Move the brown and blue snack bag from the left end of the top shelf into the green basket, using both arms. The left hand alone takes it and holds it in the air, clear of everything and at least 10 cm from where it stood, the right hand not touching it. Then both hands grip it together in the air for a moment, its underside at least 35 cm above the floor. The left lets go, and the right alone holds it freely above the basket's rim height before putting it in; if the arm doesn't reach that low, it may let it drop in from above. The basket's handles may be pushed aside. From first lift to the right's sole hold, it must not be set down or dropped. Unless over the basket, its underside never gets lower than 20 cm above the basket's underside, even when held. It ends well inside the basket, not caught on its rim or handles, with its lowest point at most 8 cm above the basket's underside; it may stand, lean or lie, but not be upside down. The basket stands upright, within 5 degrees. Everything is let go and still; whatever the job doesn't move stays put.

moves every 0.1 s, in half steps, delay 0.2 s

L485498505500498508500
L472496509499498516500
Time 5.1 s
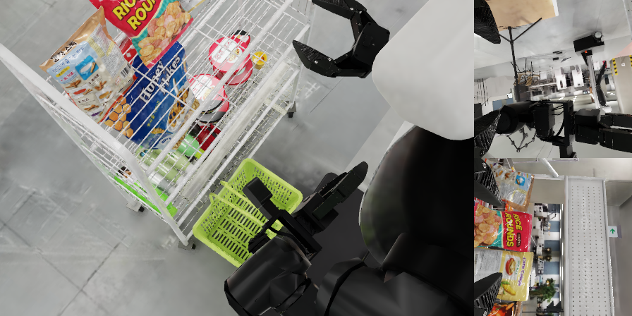C571 R527690385409487540541496591091e657679316 L564724328569508572517402494091e561697228

L448492517498496528500
L434488523498494537500
L455490512501496523500
L454490511499496521500
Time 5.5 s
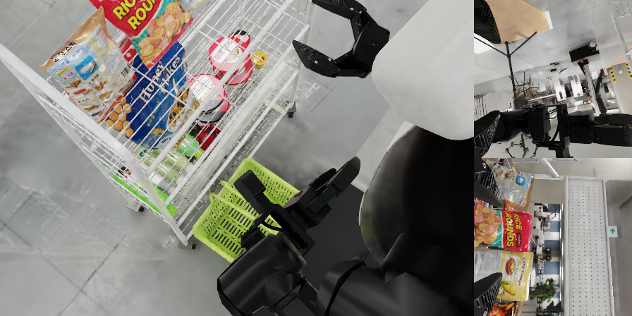C571 R527690385409487540541496591091e657679316 L557723331566519573532405496091e559697229

L441492518498496531500
L454490511501498523500
L455490512499496524500
L440490517499492533500
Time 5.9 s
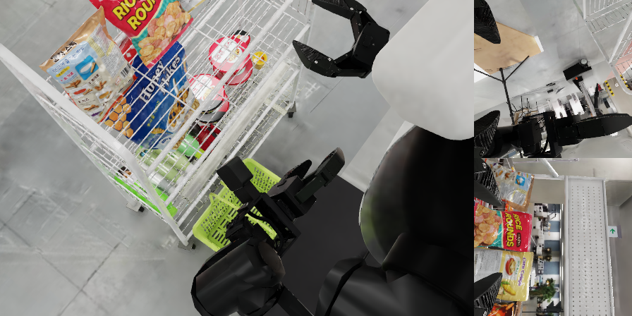C571 R527690385409487540541496591091e657679316 L547722334559531575548413497091e550699228

L455488512501496523500
L456492514501496523500
L440490517499494533500
L456490514501494523500
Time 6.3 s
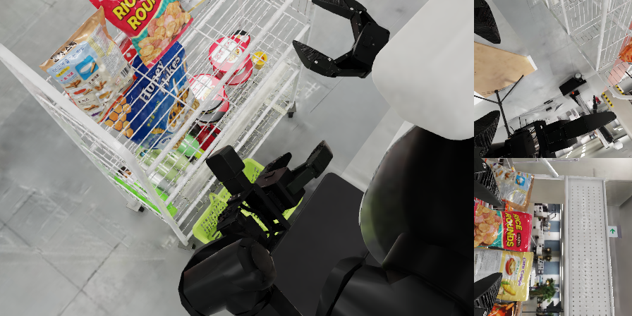C571 R527690385409487540541496591091e657679316 L538720337550541576563422500091e545699229

L456490514501494523500e467496494
L438492519499492533500e455496493
L458490512501496523500
L461488515499498521500
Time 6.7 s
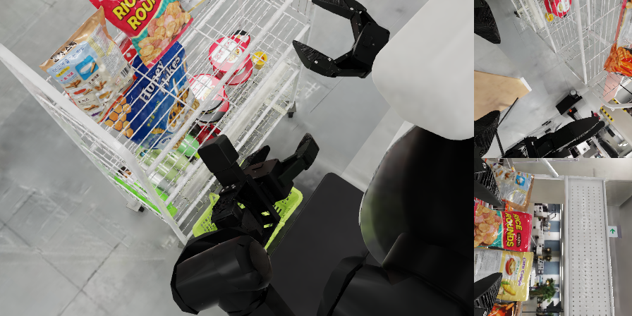C571 R527690385409487540541496591091e657679316 L527719340537550578577436504091e540699229

L441488518497496530500
L455486515499498524500e450492494
L458488515499500524500e443488490
L442492514494498530500
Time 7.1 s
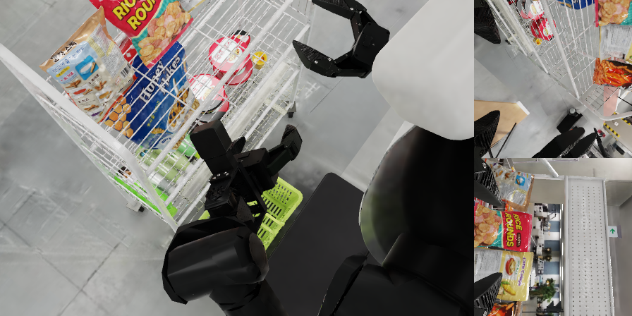C571 R527690385409487540541496591091e657679316 L517716343525556579587451507091e533699231

L454486517496498524500
L455482518498502523500e442486511
L442484517494502530500e424478513
L452486513494500524500
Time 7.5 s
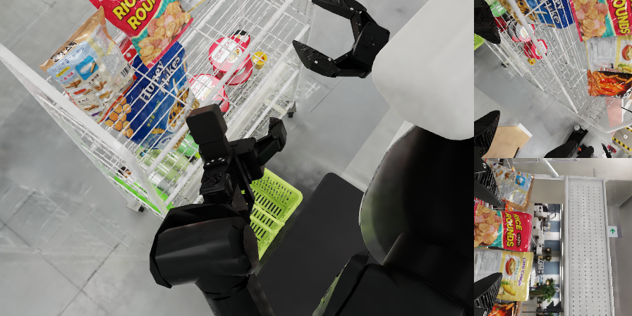C571 R527690385409487540541496591091e657679316 L507714346514562577594468509091e523698233

L458484515492504523500
L444482518491506527500e423468532
L452482515493504521500e431466514
L452486513488504522500
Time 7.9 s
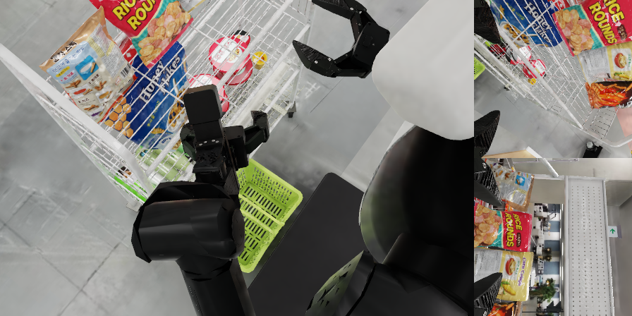C571 R527690385409487540541496591091e657679316 L497711349503568574599486509091e511694238

L442482517485508527500
L454482514489506520500
L456484511486508520500e428436520
L447484513479512525500e413410530
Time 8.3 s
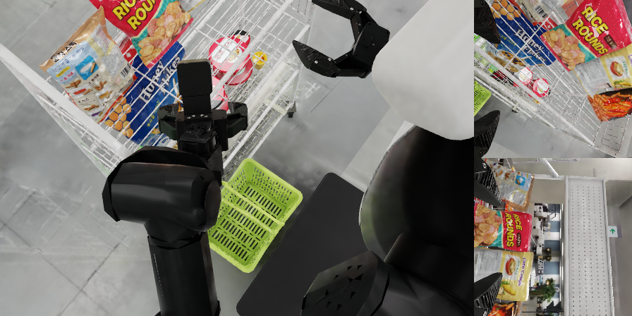C571 R527690385409487540541496591091e657679316 L486708352494573568600504506091e495684243

L430474516475512529500
L434474514474512528500
L437474514472514526500
L438476510471514525500
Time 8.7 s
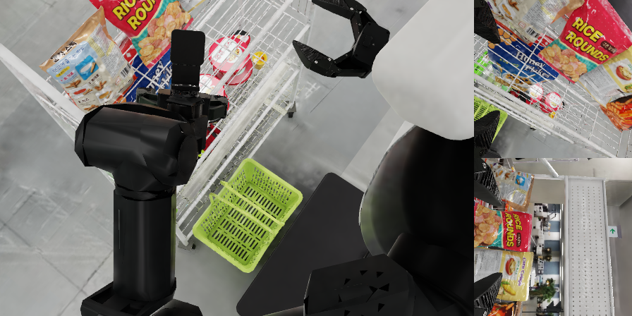C571 R527690385409487540541496591091e657679316 L475704354486581558598520496091e480667250

L435474510472514526500
L438474513472516526500
L438472513471516525500
L437472514471514525500e497370552
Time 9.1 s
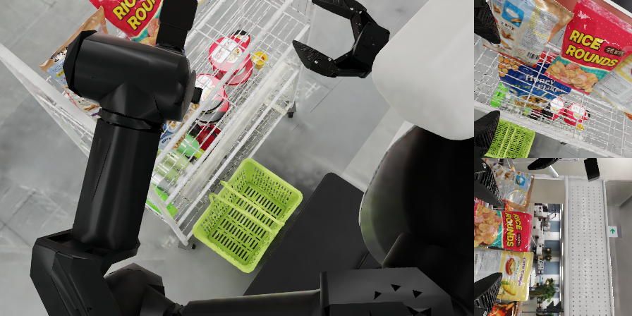C571 R527690385409487540541496591091e657679316 L464700357477588543592533480091e470644260

L430472516471514525500e511368555
L424474513470514526500
L421476516472512523500
L427482519475510515500
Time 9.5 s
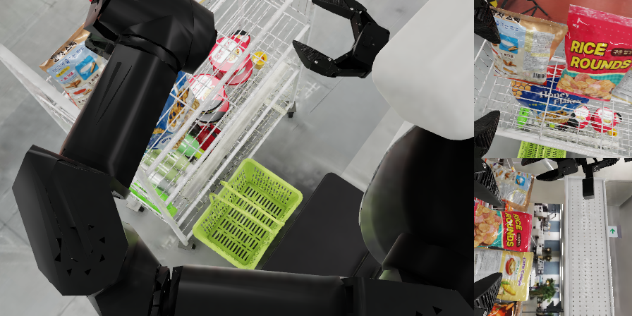C571 R527690385409487540541496591091e657679316 L452695360468591527583541462091e470621271

L434484514480508512500
L444490516486504506500
L458500518493500499500
L464500515497498497500
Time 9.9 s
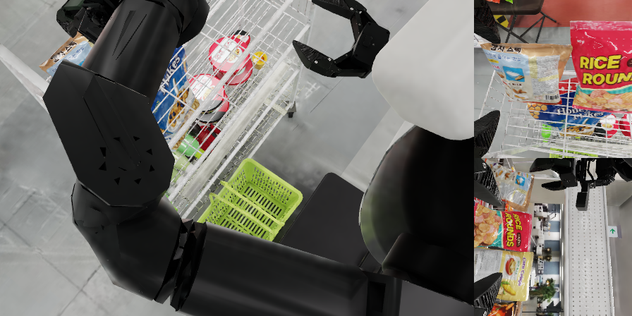C571 R527690385409487540541496591091e657679316 L439692365462591516576541449091e476608282

L472502512497498497500
L479504510496500499500
L485504510497500497500
L486504506
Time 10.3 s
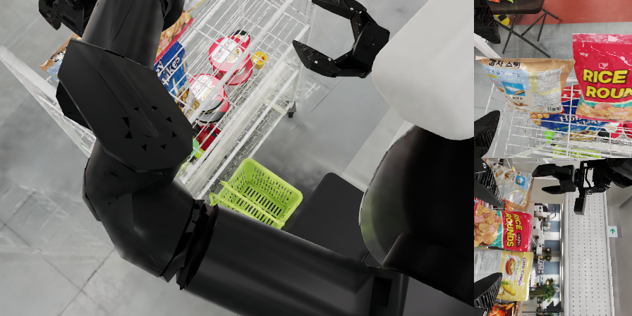C571 R527690385409487540541496591091e657679316 L433692368463592513577538449091e479608287

L486502506499500499500e500518508
L487504507497500497500e500520511
L490504510
L495502509
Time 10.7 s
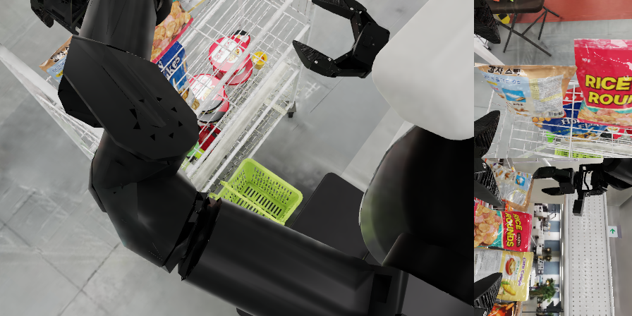C571 R527690385409487540541496591091e657679316 L430692369465593511578536448091e480609289

hold
hold
hold
hold
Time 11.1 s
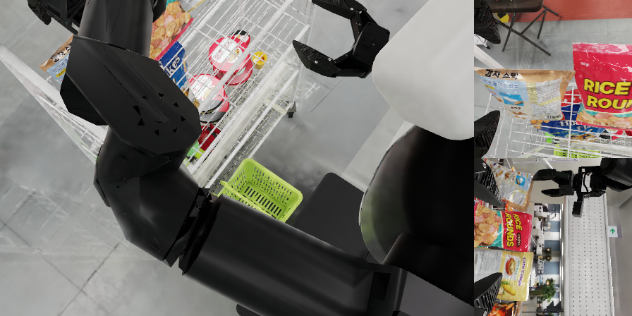C571 R527690385409487540541496591091e657679316 L429692370465593511578535448091e480611291

L499518499496502496500
L497532497493502493500
L494554494493500490500
L494562494493498490500
L494550494493498493500
L497538497e499540507
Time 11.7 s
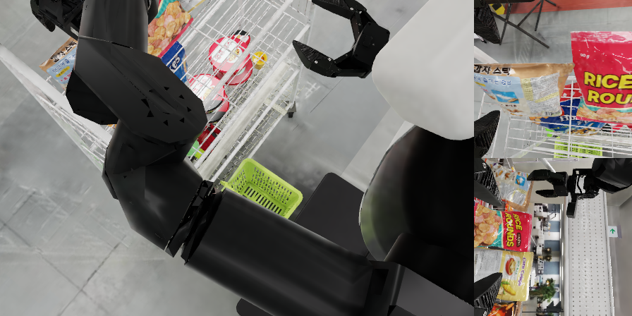C571 R527690385409487540541496591091e657679316 L428700370471595507579528446091e481615293

L497534497499500499500e496538499
L504536496500498494500
L501522499
L500516500
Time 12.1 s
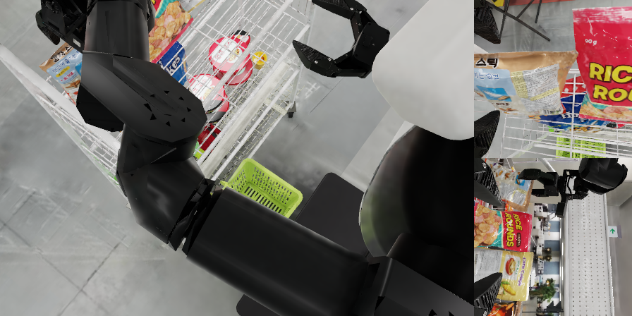C571 R527690385409487540541496591091e657679316 L428708369473596504580525445091e482623296

L501514501
L503514500
L501514501
L501516499e496522496
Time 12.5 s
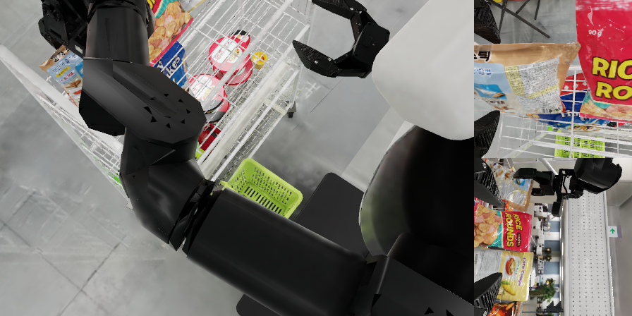C571 R527690385409487540541496591091e657679316 L428712369474597504581524446091e482626296

L500514500e497522494
L504512498
L501504499501500499460
L499498499500500500460
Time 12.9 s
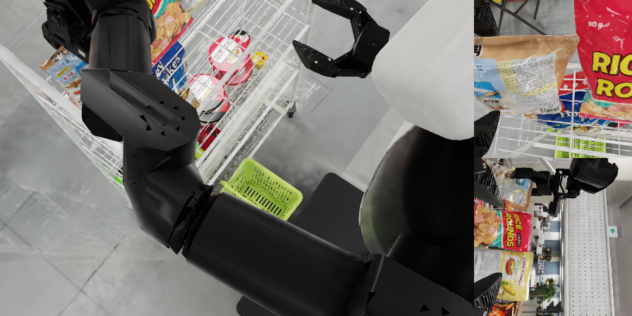C571 R527690385409487540541496591091e657679316 L428715369474596504580524445091e481628295

L497498500500500500460
L501504499499500499460
L501506499499500499460
L503506497500500500460
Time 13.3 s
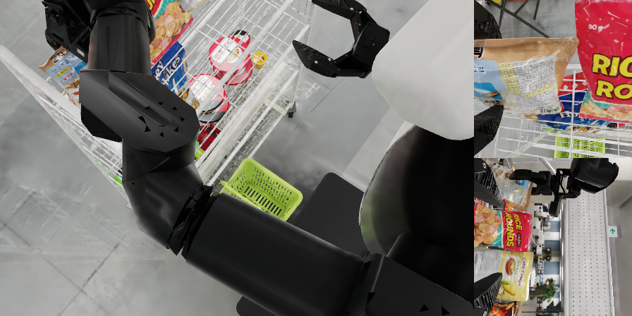C571 R527690385409487540541496591091e657679316 L428714369474596504580524446076e481628295

L503506497500500500460
L503506497
L503506497
L503506497
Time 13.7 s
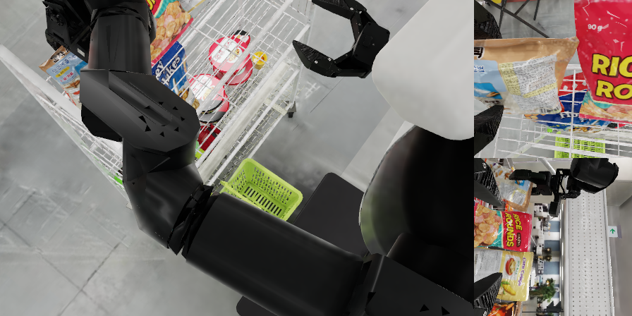C571 R527690385409487540541496591091e657679316 L428714369474596504580524445076e481628295

L503506497
L503506497
L503506497
L503506497
L503506497
R503510497497496494500 L503490497
R504520493494492492500 L504472496
R508526488493488487500e547480558 L525462485
R511534486491486483500e557472576 L542458473500500500460
R508526486494488486500 L543468481501502499460
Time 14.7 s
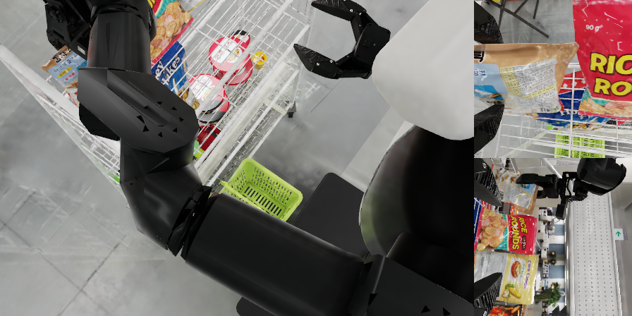C571 R528693384408492537538497593091e659677318 L429711368474597504580523445074e480626294

R508524488493488487500 L545472482503504500460e481488462
R510528487491486486500e531476554 L555478475501504501490e479492458
R510528490494488486500e530476559 L560482477501506499490
R508528488494488486500 L563486480501514499490
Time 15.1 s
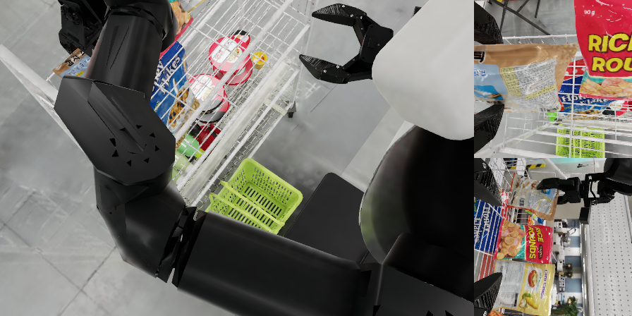C571 R529699382404504529529499596091e667673329 L438706362474597504580524445073e476621286

R508528488491488486500 L562486479503520500490
R510528487491488486500 L567490479500522500490
R505514491497492492500 L539492488500512500490
R505514491497492492500 L541494489503516500490
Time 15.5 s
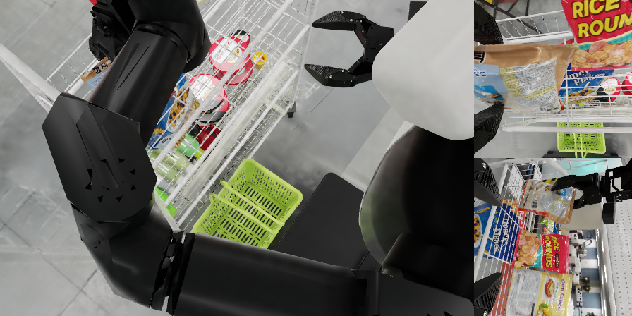C571 R531706379403515520520503598091e672669338 L452704358475597507574523436073e473619279

R507524490493490487500 L553494482503522500490
R508530488491488486500 L569494480500526500490
R508528488493486487500 L567492481501526501490
R510528487493486485500 L567494479501526501490
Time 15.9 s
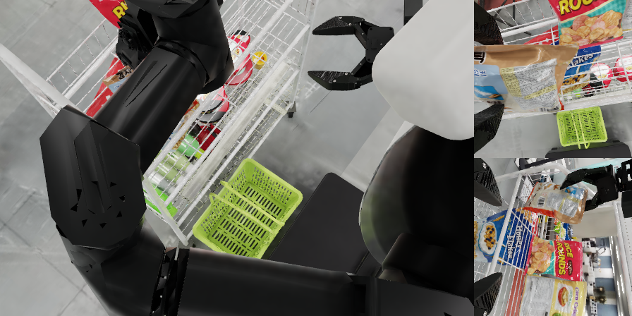C571 R533711377404524512514506599091e673667342 L463703354477597510564523427073e471618274

R508528488493488485500 L566496477500526500490
R508524488493488487500 L565496479500526500490
R508528488493488487500 L565496479501526499490
R507528490494488486500 L565496479503526500490
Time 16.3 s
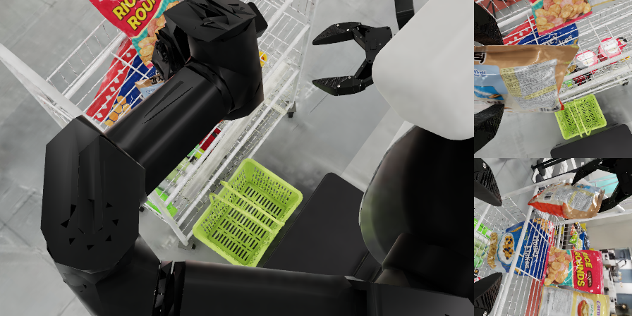C571 R535717375406534502506511599091e674666348 L477703350479597515549523416073e470616270

R507528490493486485500 L566500480501526501490
R507526490491486486500 L567504481500526500490
R507524490493488487500 L567506481500526500490
R508530491493488487500 L558524489501522501490
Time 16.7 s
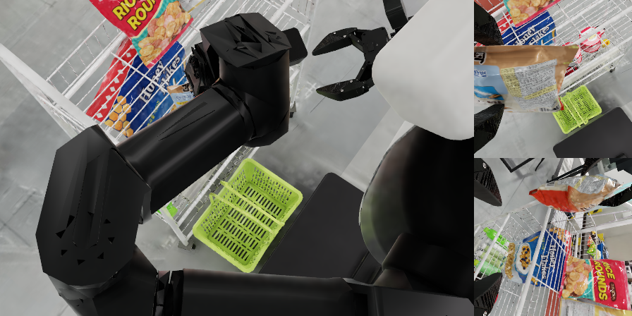C571 R536723372411544491498517599091e673666355 L491703346483597519532523408073e470615267

R508530491493488487500 L551544496501518501490
R510530493493488485500 L549558495500516500490e502542527
R506518497496492490500 L531538496499510499490e500530517
R504516498497492492500 L517544500
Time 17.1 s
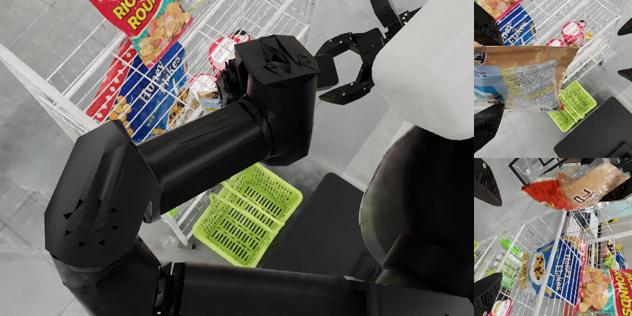C571 R538729369417551480491524597091e671666362 L502709344485596522518525405073e470617270

R508526491494490489500 L512556511
R510530490493488487500 L516572507500502500490
R507520493494492492500 L510548504
R506520494496494490500 L507548504
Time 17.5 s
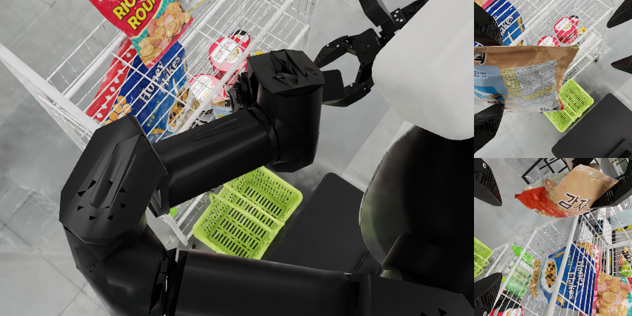C571 R540734368422557472487528595091e669667368 L507719346487597523515524404073e471625275

R508526488493490487500 L507560513
R508528491491488486500 L510574510
R506520497496492490500 L509550505
R500508500 L507548507
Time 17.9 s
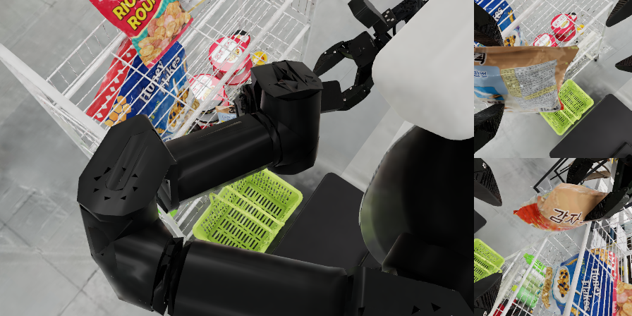C571 R541739365429561465483534592091e666668373 L508731347487596523515525404073e473632279

L506560514
L509568508
L506548506
L506540506
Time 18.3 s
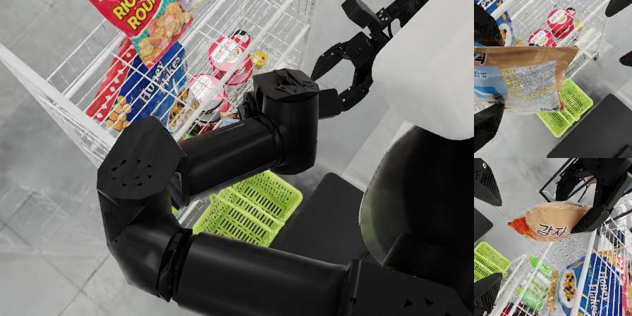C571 R541740365432562462482536592091e664669376 L510742349487596523515525404072e475640282

L503536508
L506536506
L503528506e510532498
L503522506e507528496
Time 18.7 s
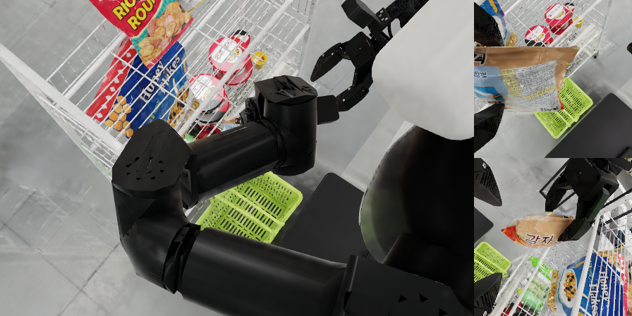C571 R542740365432563462482536592091e664669376 L511751351487597522515524404072e477646284

L504518501
L502514504
L503514506
L502514504
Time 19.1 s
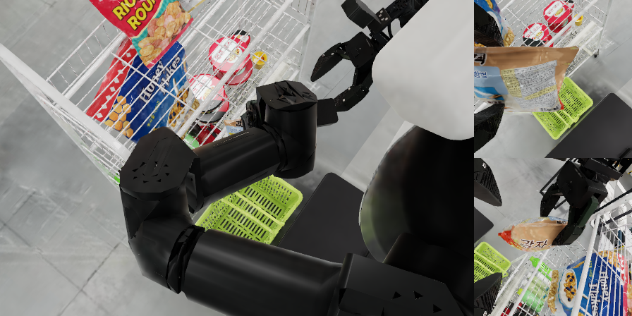C571 R542740365432563462482536592091e664669376 L511755351487597522515524404072e478650284

L500514503
L500510503
Le503512494
Le501510493
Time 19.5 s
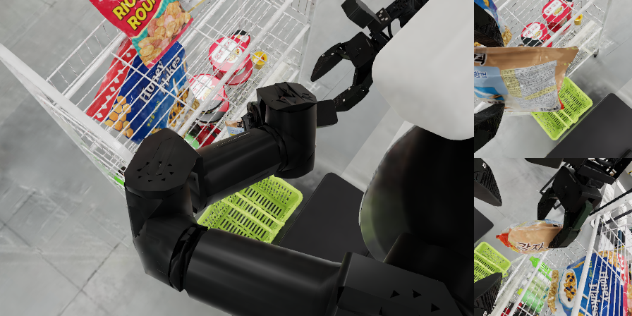C571 R542740365432563462482536592091e664669376 L512758352487597522515524404072e479652284

hold
L499496501
L499496501
L499498501
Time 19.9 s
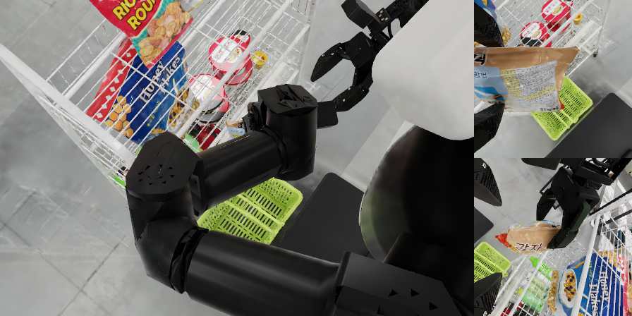C571 R542740365432563462482536592091e663669376 L512759352487597522514524404072e480653284

L497498503
L497498503
L497498503
L497496503
L497496503
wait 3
R488512492
R474524484
R458536477
R451542473
R460536476
R466530481
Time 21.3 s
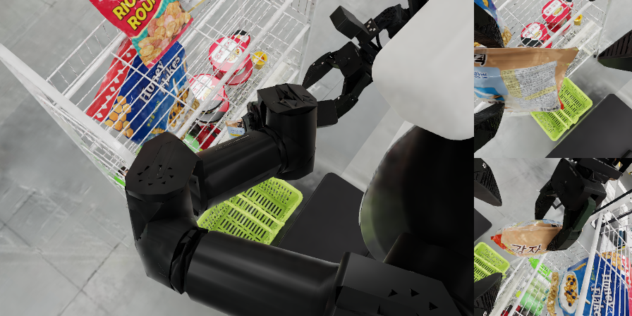C571 R536746362432563462482536592091e659674376 L512758352487597523515524404072e480653284

R470526485
R474522487
R483516492
R486512495
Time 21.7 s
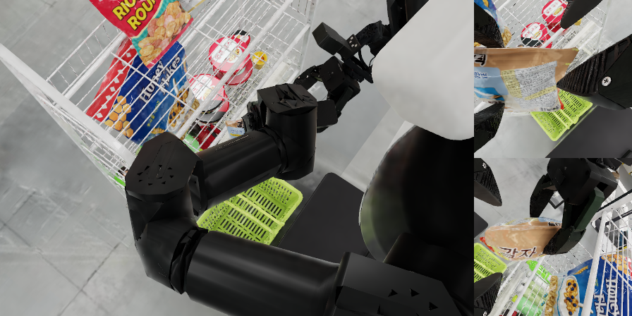C571 R529752357432563462482536592091e652681375 L512758352487597523515524404072e480653284

R484512496
R486512495
R487510496
R489508495
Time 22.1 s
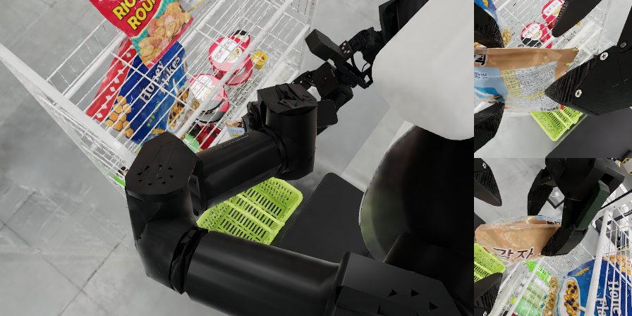C571 R526754356432563462482536591091e650684374 L512758352487597523515524404072e480653284

R487508496
R489510495
R491506497500502500460
R496502499500502500460
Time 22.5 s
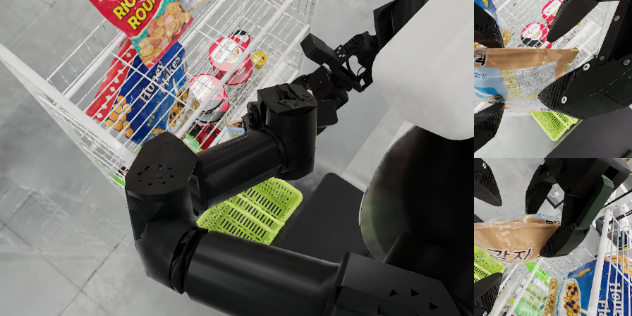C571 R524756355432563462482536591091e648686373 L512758352487597523515524404072e480653284

R496500502500502500460
R497500500500500500460
R499500501500500500460
R499500501500500500460 L504500501
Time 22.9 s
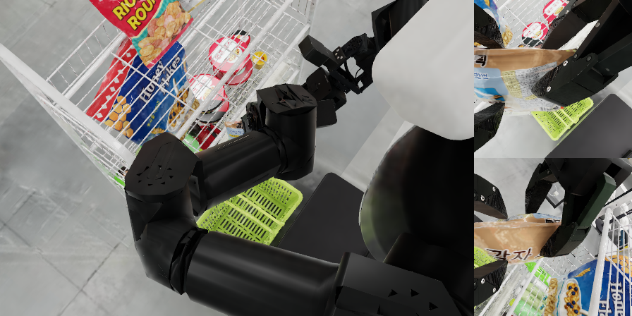C571 R524757354432563462482536592059e647686373 L511758352486597522515524404071e479653283

R499500501500500500460 L504500501
L504500501
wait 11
L503500500499502499520
L503500500499502499520
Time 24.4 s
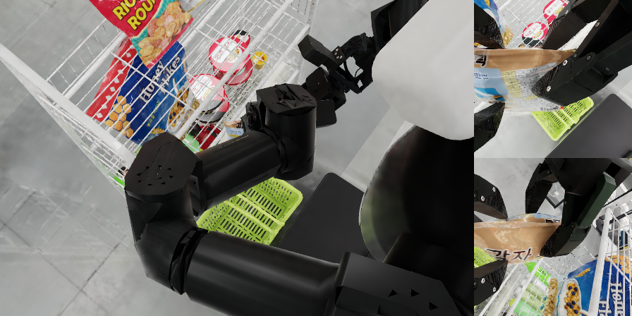C571 R524757355432563462482536591059e647686373 L511758352486597522515524404071e479653283

L503500500500500500517
L493502496499498501509
L491502495
L491502495
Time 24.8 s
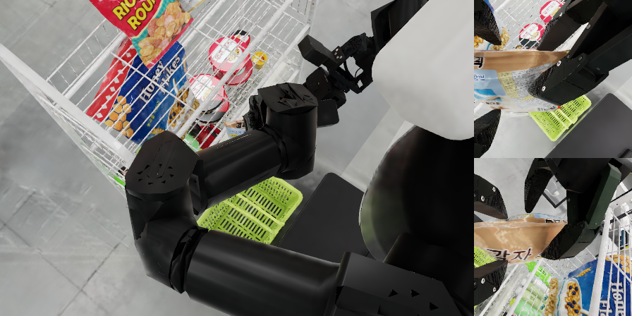C571 R524757355432563462482536591059e647686373 L513758353488597523514524404089e480653284

L490502496
L491504495
R502520504 L483488489
R503542506 L473474485
R511566505500506497490 L463462481
R514574505499510499490 L461454480
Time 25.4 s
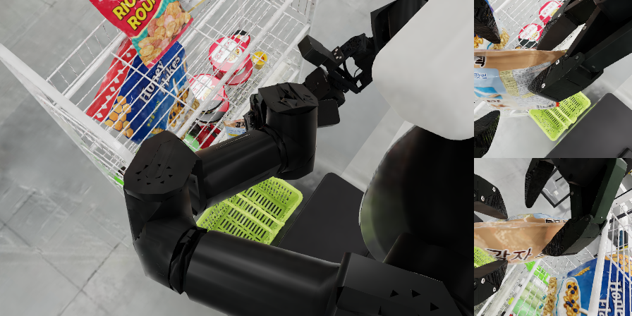C571 R523759355432562462482536592059e646687372 L512756352488597523513524404091e479651283

R517576502499512499490 L464454480
R521574501500520497490 L460448478
R521568501500530497490 L457442476
R520550497497522497490 L463456484
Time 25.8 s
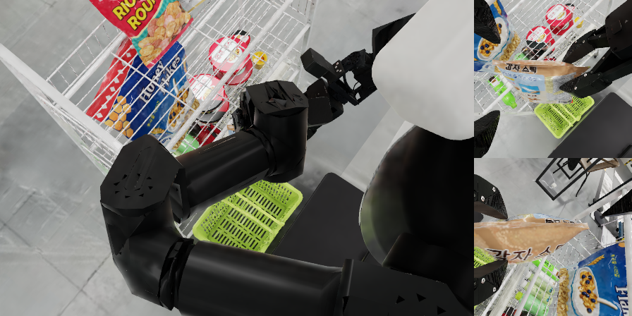C571 R525772357429562468489535593059e646689367 L507747349488597523513524404091e474644278

R521550498497524497490 L479482491e492494482
R519554507500534500490 L490498493e498506490
R530566495497538497490 L493502493
R530568498498536496490 L491502495
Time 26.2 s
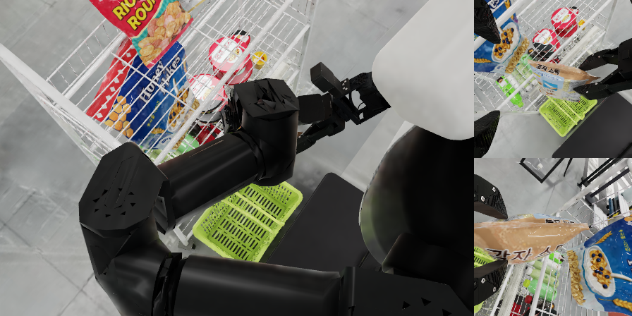C571 R527783358424562483507535593059e646692356 L503740347487597523513524404091e471639273

R525570499500536497490 L490502493
R525574499500536497490 L489502495
R524580498498530496490e458518469 L489502495
R518580498498524496490e449522490 L491502495
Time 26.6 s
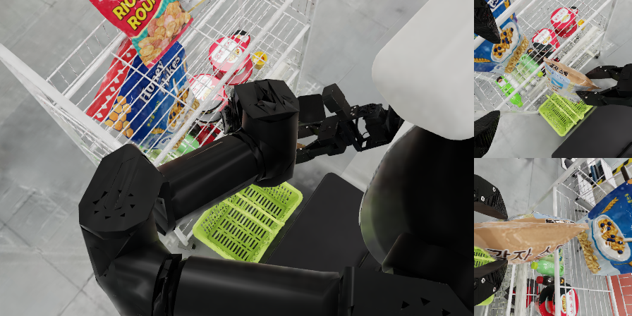C571 R531795358422562503532536588059e643695342 L503740347488597523513524404091e471639273

R511570500500520497490 L491502495
R510542493499510499490 L490502496
R508536497499506499490 L489502495
R503536503500506500490e462514519 L490502493
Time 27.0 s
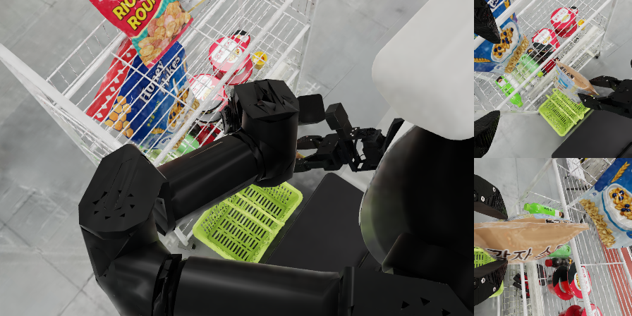C571 R533809358424563516547536581059e633699337 L503740347488597523513524404091e471639273

R501536499e460514522 L491502495
R507534498500502497490 L490502493
R504526498 L489502495
R501520496500502500490 L489502495
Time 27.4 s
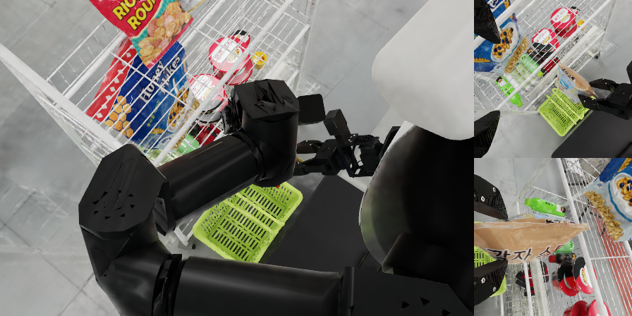C571 R534815359425563519550536579058e626701338 L503740347488597523513524404091e471639273

R504518501501502499490e472506515 L489502495
R504518498500504497490e472506515 L489502495
R503518497 L489502495
R504518498 L493502496
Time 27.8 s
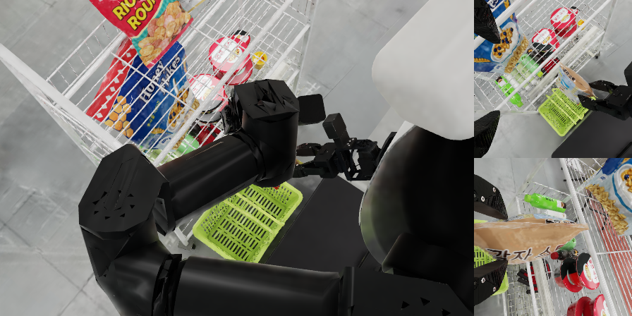C571 R534818358425563521552536577058e620702339 L503740347488597523513524404091e471639273

R503510497 L494502497
R504506501
R504502501
hold
